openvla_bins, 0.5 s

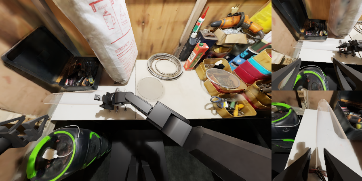R -231 86 541, -84 23 49, -3 -92 39, 35. L -397 109 312, -6 -44 89, 100 -6 4, 88. Base. Camera 576, 0 -50 -87

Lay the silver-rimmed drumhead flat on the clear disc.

219 99 103 153 152 156 89 128 128 128 128 128 128 225 128 128 128
